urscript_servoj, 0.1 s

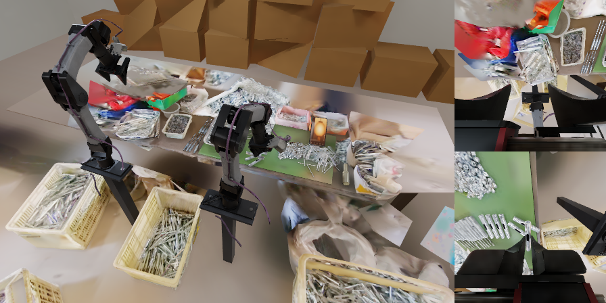R joints -7 82 56 -59 15 88, 248 -350 75, 5 -27 -96, -99 8 -8, 12. L joints 11 86 109 -86 4 10, 277 358 296, 46 2 -89, 1 -100 -1, 87. Camera -500 -481 839, 66 25 -71, 35 -94 0
servoj([-0.1195, 1.4371, 0.9765, -1.0244, 0.2633, 1.5288]) # right
rq_move(220) # right
servoj([0.1995, 1.4979, 1.9061, -1.5091, 0.0742, 0.1681]) # left
rq_move(0) # left

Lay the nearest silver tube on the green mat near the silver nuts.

servoj([-0.4121, 1.5333, 1.0965, -0.9686, 0.2298, 1.1192]) # right
rq_move(255) # right
